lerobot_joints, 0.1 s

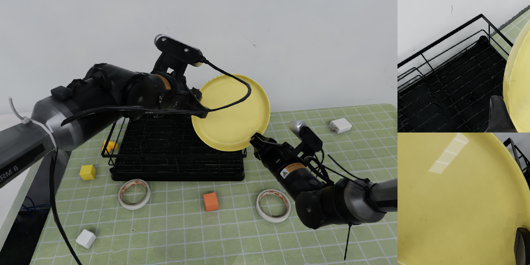R joints 36 108 -40 25 -52 39, 415 -87 204, 93 29 -23, 2 -65 -76, 4. L joints -28 95 -79 3 25 7, 436 67 328, 70 -33 -64, -57 -80 -20, 35. Camera 25 38 651, 68 3 -73, -2 -100 -6
{"right_j1.pos": 36.5, "right_j2.pos": 107.9, "right_j3.pos": -39.6, "right_j4.pos": 24.7, "right_j5.pos": -52.3, "right_j6.pos": 38.9, "right_grip.pos": 4, "left_j1.pos": -28.4, "left_j2.pos": 94.8, "left_j3.pos": -78.8, "left_j4.pos": 3.5, "left_j5.pos": 25.1, "left_j6.pos": 6.8, "left_grip.pos": 35}

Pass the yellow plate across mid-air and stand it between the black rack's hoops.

{"right_j1.pos": 36.4, "right_j2.pos": 107.9, "right_j3.pos": -39.4, "right_j4.pos": 24.6, "right_j5.pos": -52.4, "right_j6.pos": 39.3, "right_grip.pos": 0, "left_j1.pos": -28.5, "left_j2.pos": 96.0, "left_j3.pos": -79.3, "left_j4.pos": 4.1, "left_j5.pos": 24.3, "left_j6.pos": 6.3, "left_grip.pos": 34}
